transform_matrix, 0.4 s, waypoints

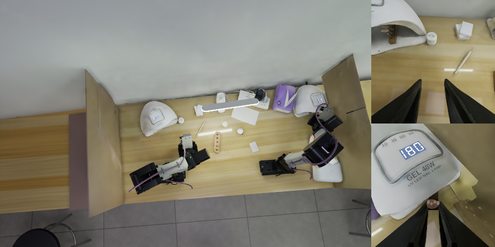R 264 -574 54, 62 -32 -72, -47 -88 -1, 18. L 165 194 64, 69 8 -72, 12 -99 0, 41. Camera -39 212 1423, 22 -2 -97, -7 -100 0
right matrix: 0.631 -0.470 0.618 0.264 -0.340 -0.883 -0.324 -0.574 0.698 -0.006 -0.716 0.054; gripper: 0.018
left matrix: 0.710 0.120 0.694 0.165 0.089 -0.993 0.080 0.194 0.699 0.004 -0.715 0.064; gripper: 0.041

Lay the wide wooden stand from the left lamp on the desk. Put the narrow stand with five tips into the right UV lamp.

right matrix: 0.611 -0.360 0.705 0.277 -0.234 -0.933 -0.274 -0.586 0.757 0.003 -0.654 0.050; gripper: 0.004
left matrix: 0.677 0.177 0.715 0.205 0.119 -0.984 0.130 0.251 0.726 -0.003 -0.687 0.054; gripper: 0.038
